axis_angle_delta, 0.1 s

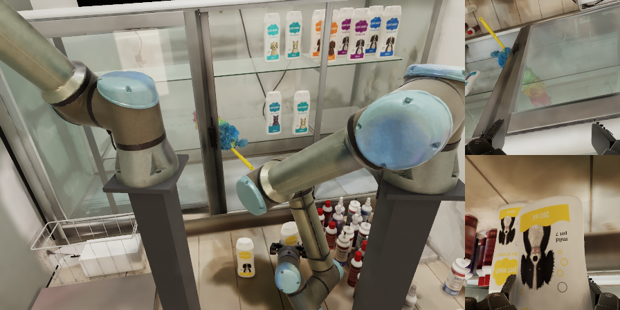R 278 -69 167, 89 -6 -45, 7 100 0, 67. L 374 364 1096, 46 0 -89, 1 100 1, 88. Camera -566 2 1048, 86 14 -48, 12 -99 -6

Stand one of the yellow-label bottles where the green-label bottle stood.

right position: 2.0 -0.1 5.9; rotation: -0.02 -0.03 1.00 0.6; gripper: 5.6
